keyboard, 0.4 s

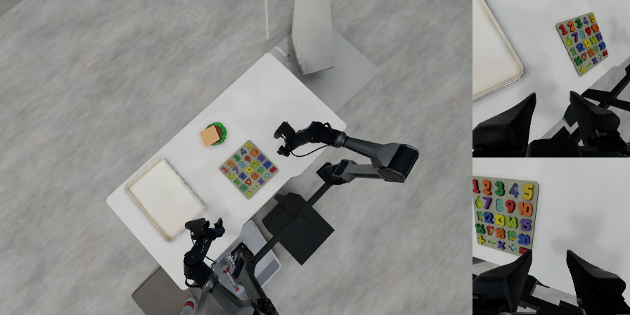R 227 850 155, -26 96 -9, 61 24 76, 59. L -99 819 -188, 21 88 42, 90 -34 27, 60. Camera 943, 0 99 12, 100 0 0

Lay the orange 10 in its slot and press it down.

R> d35 r12 w8 q6 j4
